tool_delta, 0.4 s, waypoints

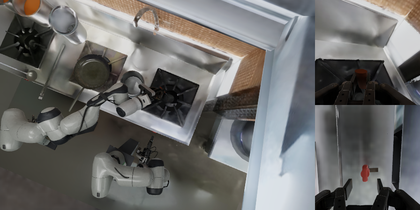R -50 1553 -206, 36 -1 93, -3 -100 0, 54. L 23 1188 174, 71 55 45, 70 -43 -58, 23. Camera 1383, 0 100 6, 100 0 0

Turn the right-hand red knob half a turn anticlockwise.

R506500499501498504500 L500502502499501500477
